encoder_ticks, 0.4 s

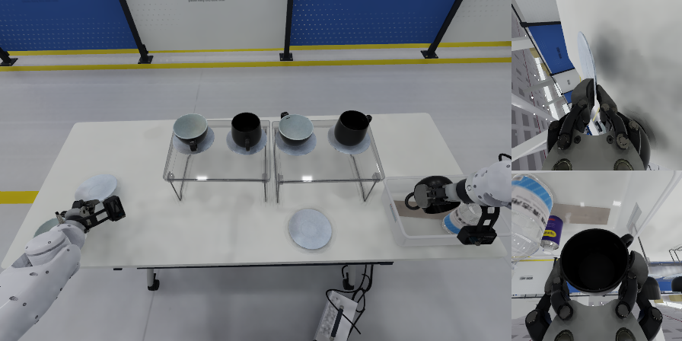R joints 35 -28 -59 -86 -156 -12 -35, 495 -442 151, 37 0 -93, 0 100 0, 99. L joints 66 -34 -54 -68 109 -7 -13, 541 548 65, 82 21 -53, -52 -13 -85, 3. Camera 157 31 780, 57 1 -82, -1 -100 -2
2451,1726,1381,1064,279,1910,1649,99,2801,1656,1435,1275,3292,1971,1897,3

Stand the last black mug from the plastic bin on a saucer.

2459,1765,1399,1014,333,1840,1685,58,2835,1673,1434,1218,3285,1982,1874,0
